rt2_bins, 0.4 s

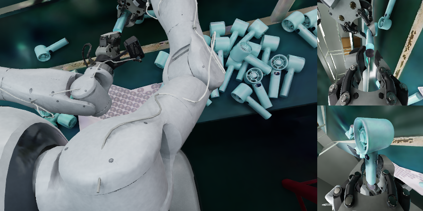R 517 -170 163, 10 71 -70, -41 -61 -68, 27. L 423 -145 197, 90 -23 -37, -39 -7 -92, 18. Camera 12 -343 800, 24 14 -96, -15 -97 -18

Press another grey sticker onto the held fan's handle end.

0 128 128 128 128 128 128 234 135 126 125 127 130 129 222
